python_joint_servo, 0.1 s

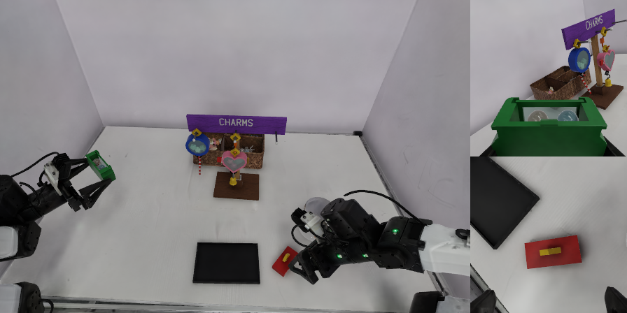R joints 51 61 29 -24 -4 13, 160 -187 82, 30 47 -83, 66 -73 -18, 91. L joints 14 72 11 66 56 12, 303 332 212, 74 -67 4, -64 -72 -28, 74. Camera -163 -11 691, 75 0 -67, 2 -100 2
right.servo_j([0.886, 1.072, 0.503, -0.422, -0.064, 0.221])
right.gripper.move(0.091)
left.servo_j([0.248, 1.257, 0.194, 1.147, 0.981, 0.211])
left.gripper.move(0.074)

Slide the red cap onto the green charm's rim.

right.servo_j([0.930, 1.012, 0.381, -0.225, 0.010, 0.134])
left.servo_j([0.245, 1.246, 0.191, 1.108, 0.996, 0.207])
left.gripper.move(0.068)
